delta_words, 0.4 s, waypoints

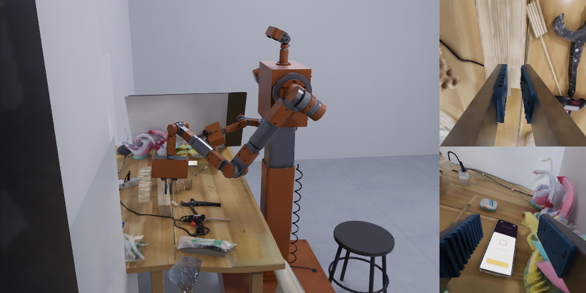R -134 756 2149, -93 36 -6, -18 -30 93, 54. L -231 794 1597, -10 99 -2, 98 10 17, 13. Camera 901, 0 34 94, 100 0 0

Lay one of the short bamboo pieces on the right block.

R right 34 down 27 near 105 tipnear 8 cw 12 tipright 19 close 33 L right 62 up 22 near 73 tipaway 0 close 1
